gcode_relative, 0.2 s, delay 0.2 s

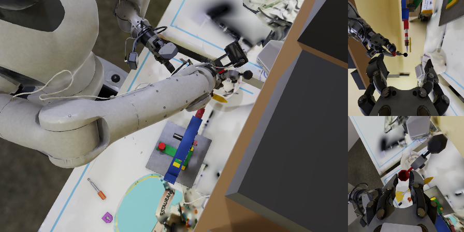R 447 191 292, 13 68 -72, 81 -49 -32, 28. L 296 176 221, 92 -39 -3, -4 0 -100, 100. Camera 508 -254 1199, -13 26 -96, 90 44 0

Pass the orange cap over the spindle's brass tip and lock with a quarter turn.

T1 G91 G1 X-10.9 Y6.1 Z-9.8 A-2.6 B2.7 C-2.4 S0.0
T2 G91 G1 X0.0 Y0.0 Z0.0 A0.0 B0.0 C0.0 S100.1
